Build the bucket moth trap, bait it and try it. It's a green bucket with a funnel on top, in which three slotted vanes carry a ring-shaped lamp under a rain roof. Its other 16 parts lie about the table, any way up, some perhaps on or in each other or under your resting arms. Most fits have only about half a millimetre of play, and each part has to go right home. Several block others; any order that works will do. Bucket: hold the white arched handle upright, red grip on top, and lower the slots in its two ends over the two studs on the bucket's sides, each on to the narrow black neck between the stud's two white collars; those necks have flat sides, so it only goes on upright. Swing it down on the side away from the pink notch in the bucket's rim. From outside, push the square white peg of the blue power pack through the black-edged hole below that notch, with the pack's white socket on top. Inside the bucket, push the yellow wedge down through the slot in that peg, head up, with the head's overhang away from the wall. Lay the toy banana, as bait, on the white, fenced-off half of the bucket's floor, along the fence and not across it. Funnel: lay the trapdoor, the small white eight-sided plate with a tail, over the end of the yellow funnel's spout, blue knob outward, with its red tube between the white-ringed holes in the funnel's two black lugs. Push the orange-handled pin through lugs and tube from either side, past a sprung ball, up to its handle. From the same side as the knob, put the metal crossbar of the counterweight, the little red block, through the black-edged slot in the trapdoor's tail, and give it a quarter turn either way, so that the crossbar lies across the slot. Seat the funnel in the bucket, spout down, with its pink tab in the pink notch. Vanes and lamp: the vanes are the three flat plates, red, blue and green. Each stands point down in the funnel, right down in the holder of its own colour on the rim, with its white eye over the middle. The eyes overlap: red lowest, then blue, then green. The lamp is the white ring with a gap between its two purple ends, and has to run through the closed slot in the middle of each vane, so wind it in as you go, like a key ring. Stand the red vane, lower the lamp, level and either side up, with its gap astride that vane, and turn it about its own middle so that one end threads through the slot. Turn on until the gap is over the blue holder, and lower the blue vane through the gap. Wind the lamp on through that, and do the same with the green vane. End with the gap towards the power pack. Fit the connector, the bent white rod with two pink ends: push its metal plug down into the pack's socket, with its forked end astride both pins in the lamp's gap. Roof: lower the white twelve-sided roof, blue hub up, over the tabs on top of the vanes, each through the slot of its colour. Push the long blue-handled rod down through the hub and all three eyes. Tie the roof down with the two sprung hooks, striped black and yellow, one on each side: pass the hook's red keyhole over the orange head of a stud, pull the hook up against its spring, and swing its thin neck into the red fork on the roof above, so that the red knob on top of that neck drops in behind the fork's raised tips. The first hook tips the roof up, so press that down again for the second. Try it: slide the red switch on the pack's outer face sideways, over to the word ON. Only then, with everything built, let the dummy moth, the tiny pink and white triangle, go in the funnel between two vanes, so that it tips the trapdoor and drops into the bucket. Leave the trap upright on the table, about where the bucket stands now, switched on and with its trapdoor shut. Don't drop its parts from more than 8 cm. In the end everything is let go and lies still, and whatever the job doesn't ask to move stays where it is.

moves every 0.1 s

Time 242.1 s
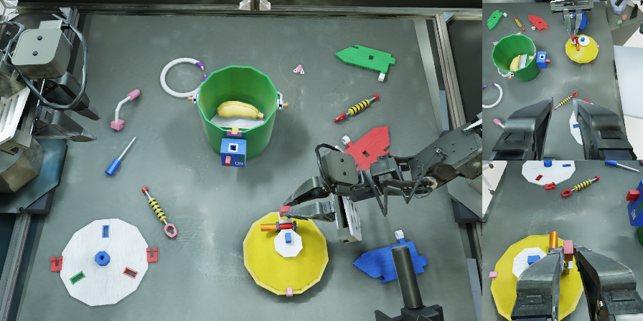C564 R516678312413548494494501600009 L449630325563577497504501600025

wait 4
R501501500
R501501499
R502502500
R503503498
R503504498
R504504497
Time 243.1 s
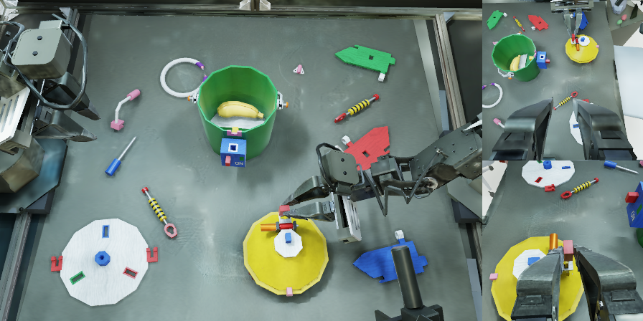C564 R516678312412548494494501600009 L449630325563577497504501600025

R504505498
R504505499
R504506500
R504506500
R504507499
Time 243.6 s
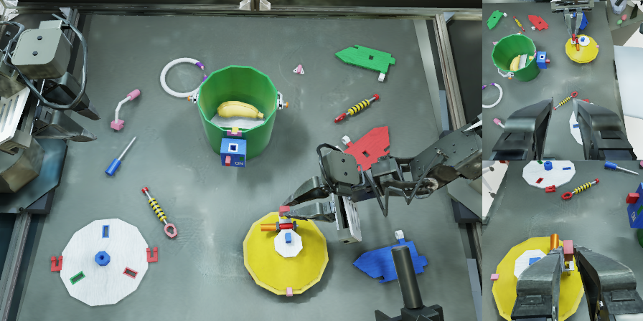C564 R516678312412547494494501600009 L449630325563577497504501600025

R504508499
R503507500
R503507500
R502505501
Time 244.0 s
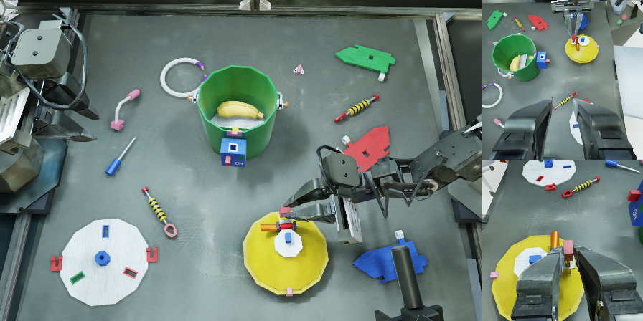C564 R516679312412548494494501600009 L449630325563577497504501600025

R501505501
R502504502
R504505502
R504504502
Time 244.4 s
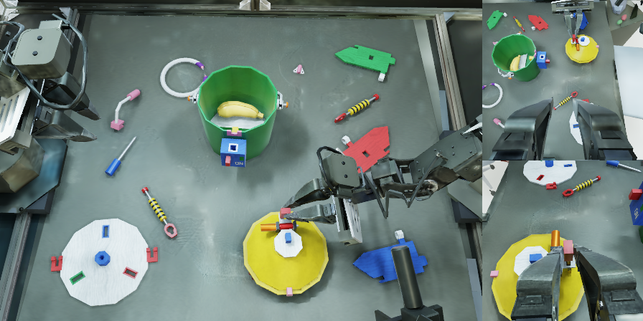C564 R516679311412548493493501600009 L449630325563577497504501600025

R503504500
R501503500
R499502500
R500504501
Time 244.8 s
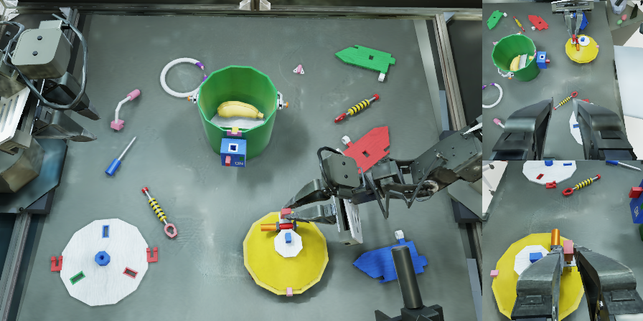C564 R516680311413548494493501600009 L449630325563577497504501600025

R501503502
R501504503495500499492
R500504504489500498492
R501507507487500497492
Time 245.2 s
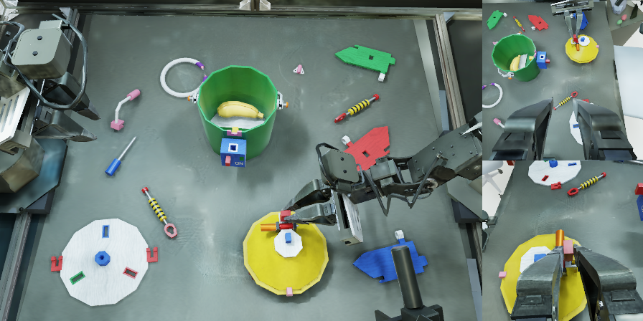C564 R516680311413547488493512599009 L449630325563577497504501600025

R501507508487500497492
R502508507487499497492
R502508506487498497492
R501508506487498498492
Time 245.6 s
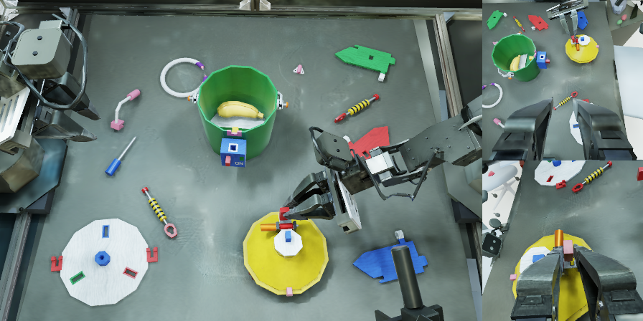C564 R516681312414546479493531595009 L449630325563577497504501600025

R502508506487499498492
R503509505487499497492
R502508504486499498492
R502507504486499498492
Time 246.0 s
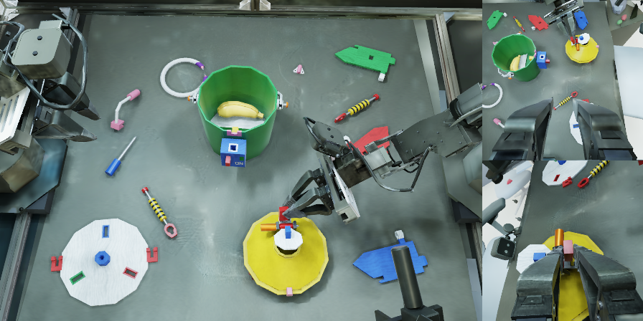C564 R516682312415542469493548587009 L449630325563577497504501600025

R502507505486500498492
R503508504492500498492
R503507503497500499492
R503506501
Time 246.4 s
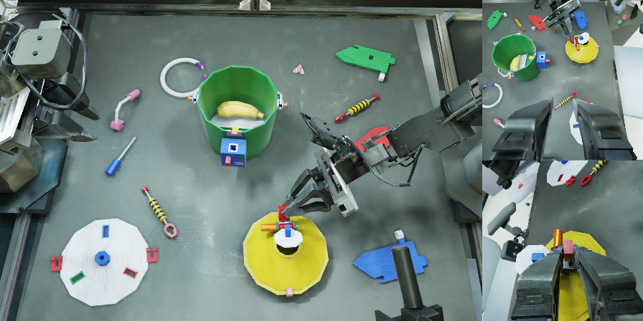C564 R516683313415539465492557582009 L449630325563577497504501600025

R503506501
R504508500
R504507499
R504507500
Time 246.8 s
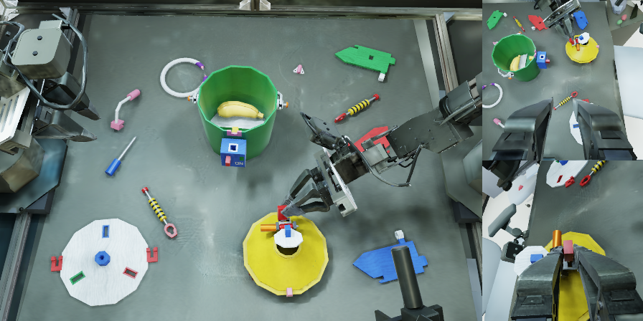C564 R515683313415539465493557582009 L449630325563577497504501600025

R504506499
R504505499
R504506500
R504505499
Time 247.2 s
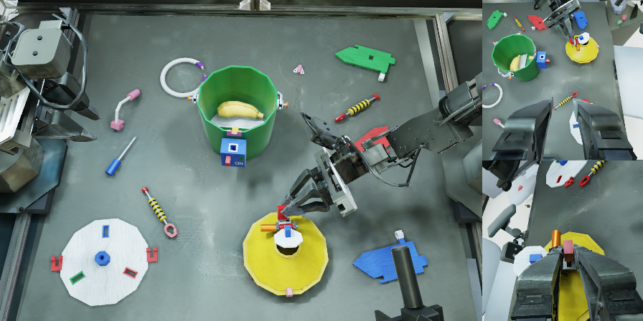C564 R515683313414539466493557582009 L449630325563577497504501600025

R503504499
R503505499
R503505500
R503503499
R502503499
R502502498
R502503498
R502502498
R502503499
R502502498
R502502499
R502503499
R502502499
R502502498
R501499500
R499496503500500500492
R498494504
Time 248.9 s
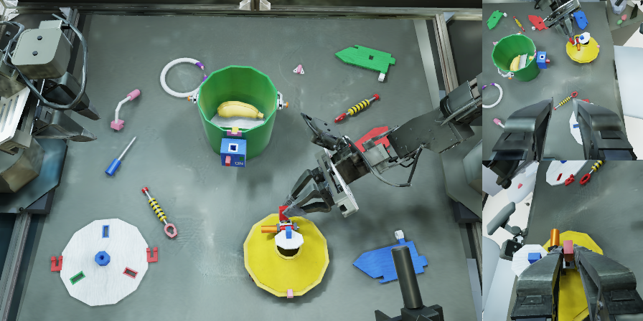C564 R516683313415540465493557582009 L449630325563577497504501600025

R496492506499502502492
R496490505505502503492
R497488504512501503492
R498485500516500504492
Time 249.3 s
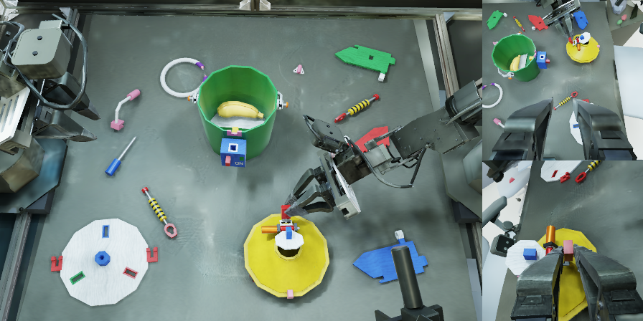C564 R517684314416544469492547588009 L449630325563577497504501600025

R497483499516500504492
R495484499514502504492
R494485500512503504492
R491484500510503505492
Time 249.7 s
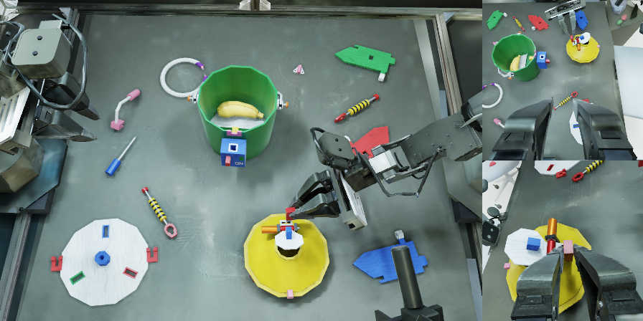C564 R519683313416549478490527596009 L449630325563577497504501600025

R491484499510503505492
R490483498510503505492
R489482497509503506492
R489482498506503506492
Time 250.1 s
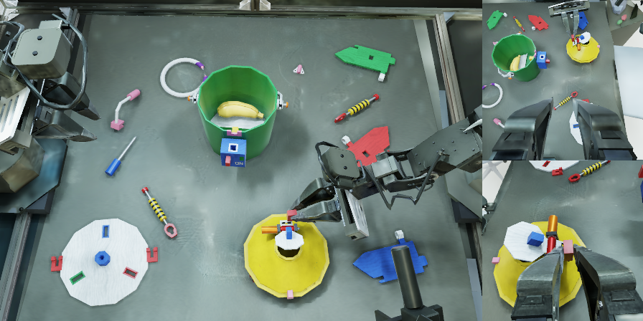C564 R519683312416552485489509599009 L449630325563577497504501600025

R489482499504503505492
R488481499503503505492
R488482500501503505492
R488482499500503505492
